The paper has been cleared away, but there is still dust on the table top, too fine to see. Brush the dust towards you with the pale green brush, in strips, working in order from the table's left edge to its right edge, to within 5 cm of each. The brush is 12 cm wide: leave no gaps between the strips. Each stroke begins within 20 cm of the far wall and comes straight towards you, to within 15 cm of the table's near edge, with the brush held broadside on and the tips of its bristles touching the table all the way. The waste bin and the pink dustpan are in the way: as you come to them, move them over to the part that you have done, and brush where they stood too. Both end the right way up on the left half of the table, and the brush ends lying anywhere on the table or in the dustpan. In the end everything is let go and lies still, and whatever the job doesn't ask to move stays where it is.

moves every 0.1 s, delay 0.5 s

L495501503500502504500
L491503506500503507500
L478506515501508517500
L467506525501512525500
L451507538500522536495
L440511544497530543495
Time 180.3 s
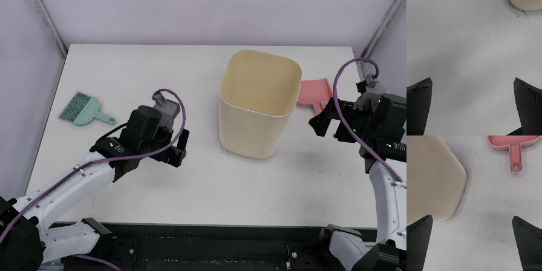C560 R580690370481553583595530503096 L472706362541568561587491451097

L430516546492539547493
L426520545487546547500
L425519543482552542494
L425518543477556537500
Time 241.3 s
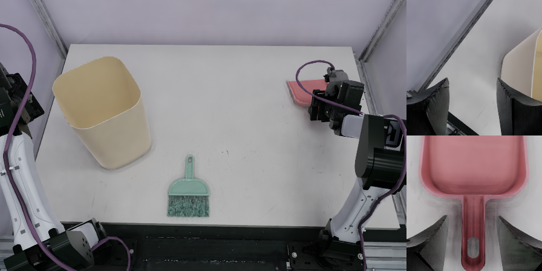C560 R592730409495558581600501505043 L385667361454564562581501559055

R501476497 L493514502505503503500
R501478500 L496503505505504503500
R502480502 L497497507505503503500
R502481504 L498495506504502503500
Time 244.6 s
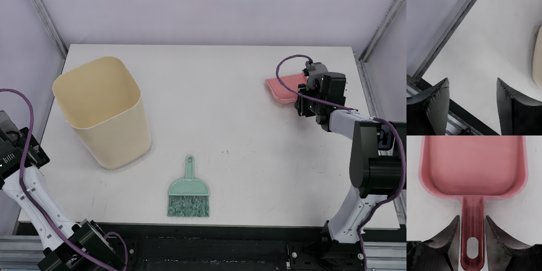C560 R572724410483559579598500522027 L380697348460572557581499559055

R422509502497491499490
R422509502496491499490
R421507503497491499490
R420507502497491499490
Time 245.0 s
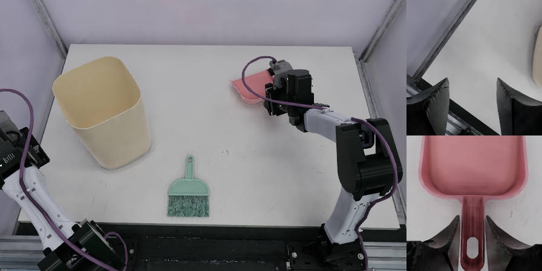C560 R546720411470557577593500537027 L380697348460572557581499559055

R420509501497490499490
R421511499497490499490
R423513499497490498490
R426515498497491498490
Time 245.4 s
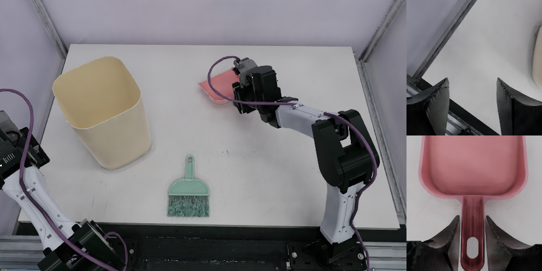C560 R521720413459557572587500549027 L380697348460572557581499559055

R440520497496493498490
R454525495496495497490
R476530494496498497490
R489530495496500497490
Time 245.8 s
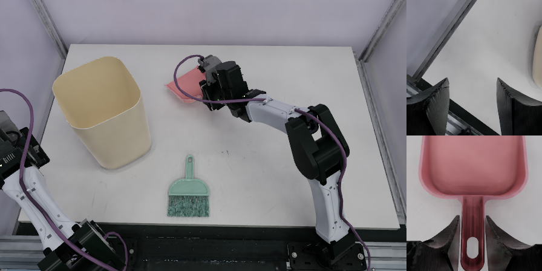C560 R495720415449556566579500561027 L380697348460572557581499559055

R496526495497501498490
R496522497
R496517497499501499529
R496515497499501500529
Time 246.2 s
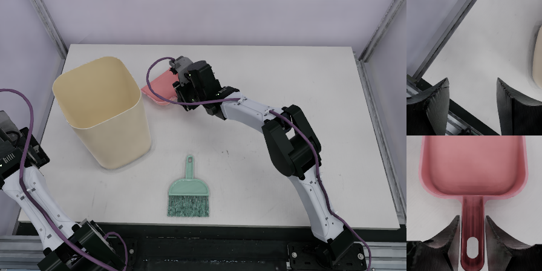C560 R477723416444556561573500568027 L380697348460572557581499559055

R496513497500501500527
R496513497
R497514496
R497516496
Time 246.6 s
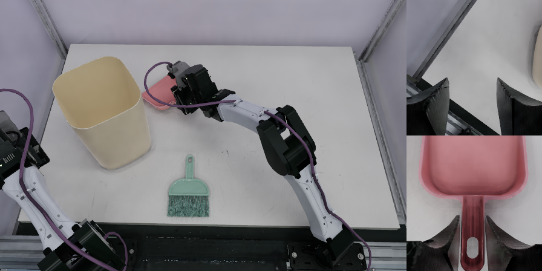C560 R476728416444558559573500569027 L380697348460572557581499559055

R498516495
R498514495
R498509495
R498501498
